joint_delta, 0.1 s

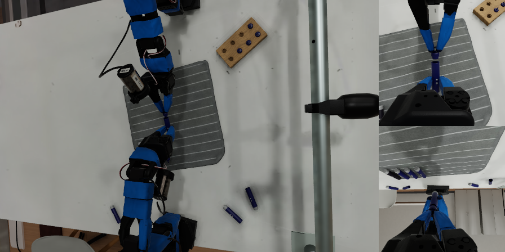R joints 2 -14 44 0 92, -13 -23 113, -1 87 -49, -100 -1 1, 5. L joints -8 4 7 48 -87, -10 29 91, 0 -51 -86, -100 0 0, 11. Camera -263 -25 665, 34 7 -94, -94 -1 -34

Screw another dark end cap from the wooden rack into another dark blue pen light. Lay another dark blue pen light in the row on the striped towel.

R500525489482500495 L500500500500500489
